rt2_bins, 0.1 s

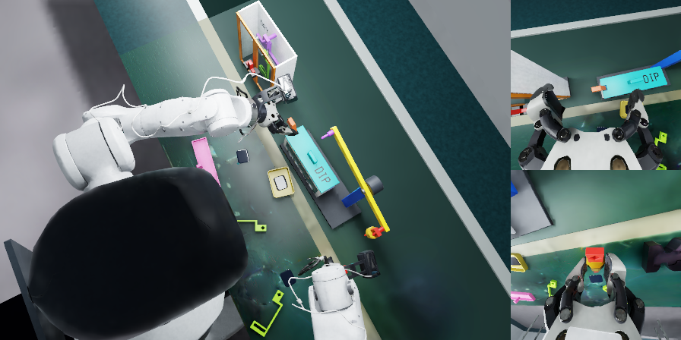R 374 -202 79, 26 4 -97, -21 -97 -10, 32. L 457 250 206, 79 -11 -60, -14 -99 0, 120. Camera 187 -75 1213, 10 21 -97, 90 -45 0

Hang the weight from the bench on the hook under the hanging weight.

0 130 129 130 125 114 131 255 128 128 128 128 128 128 0
